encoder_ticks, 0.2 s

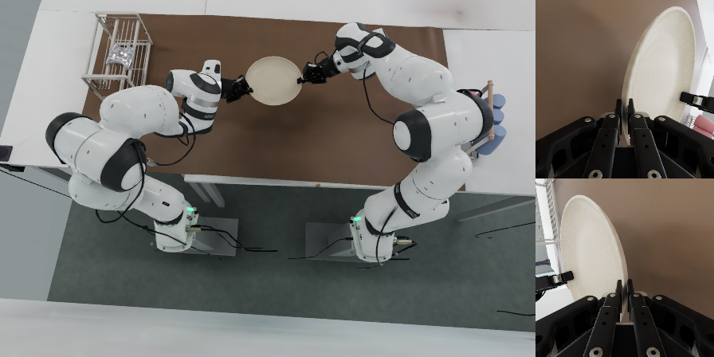R joints 9 9 9 -122 62 125 -28, 514 -82 124, -6 76 -65, 5 -65 -76, 8. L joints -26 -12 -9 -147 -94 156 24, 456 118 125, 37 -66 -65, 32 -57 76, 8. Camera -222 12 1168, 30 1 -95, 5 -100 0
2151,2151,2145,655,2757,3473,1734,8,1755,1908,1941,373,981,3825,2318,8

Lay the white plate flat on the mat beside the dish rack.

2151,2151,2145,655,2757,3473,1734,48,1755,1910,1941,375,982,3824,2315,0
